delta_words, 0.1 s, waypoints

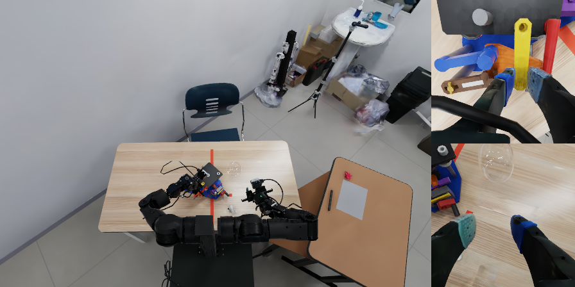R 181 1150 435, -25 64 73, 94 -1 33, 33. L -112 1238 467, 19 96 20, 71 1 -70, 13. Camera 1359, -1 85 53, 100 1 0

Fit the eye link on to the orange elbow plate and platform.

R away 1 tipaway 0 open 1 L right 2 down 5 tipaway 0 close 13
